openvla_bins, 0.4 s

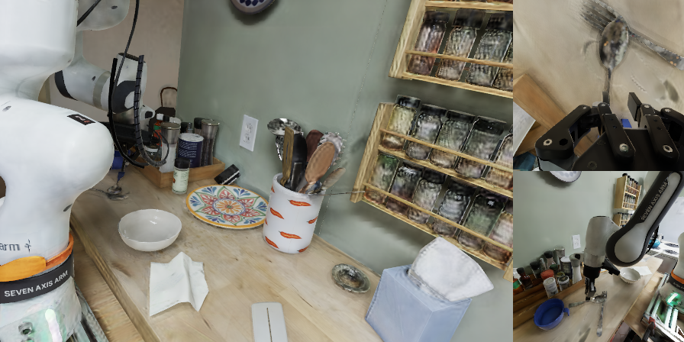R -433 -15 1001, -32 81 48, -93 -17 -33, 32. Camera 495, 17 -91 -37

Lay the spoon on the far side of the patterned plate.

127 137 132 127 130 129 93
